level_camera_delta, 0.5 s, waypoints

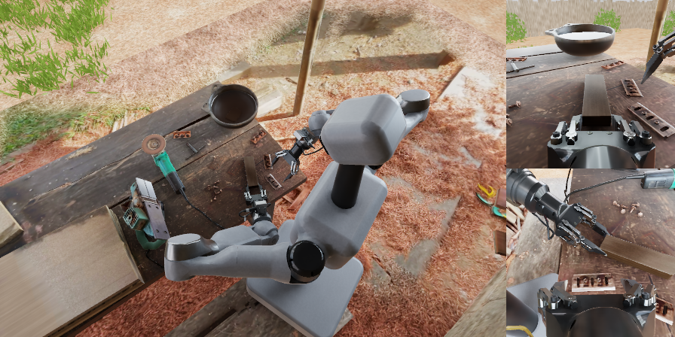R 113 1180 673, -55 74 -39, -59 -1 81, 87. L 7 1216 637, -14 40 90, 99 0 15, 46. Camera 1228, 0 86 51, 100 -1 0

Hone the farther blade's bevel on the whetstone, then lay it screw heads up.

R497509496500500500501 L500500500500500500455
